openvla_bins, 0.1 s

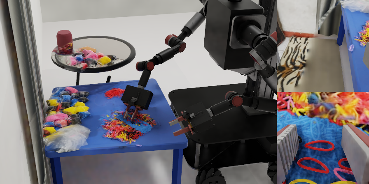R -47 129 1954, -36 90 -23, -87 -24 42, 35. L 156 157 1683, -91 41 4, -18 -50 85, 70. Camera 1118, 0 -87 -50

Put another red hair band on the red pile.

129 129 129 128 128 128 100 128 128 128 128 128 128 255
